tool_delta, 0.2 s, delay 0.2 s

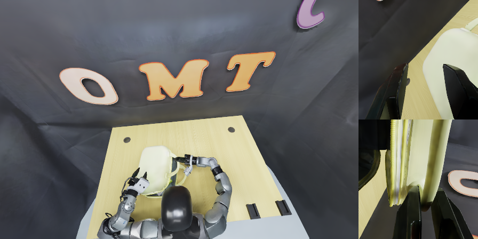R -51 875 413, -97 14 17, -17 -98 -13, 9. L -213 753 290, 19 23 95, 70 65 -30, 37. Camera 1094, -3 77 64, 100 3 0

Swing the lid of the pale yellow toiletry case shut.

R511417482491495490493 L501499500500501501501
